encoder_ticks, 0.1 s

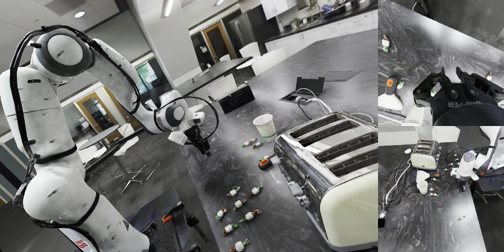R joints 11 20 18 -139 -17 159 29, 423 265 79, 2 1 -100, -24 97 1, 42. Camera 309 -533 512, 13 94 -31, 84 -27 -47
2177,2273,2258,470,1858,3860,2382,42

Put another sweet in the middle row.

2224,2319,2259,552,1852,3803,2422,42
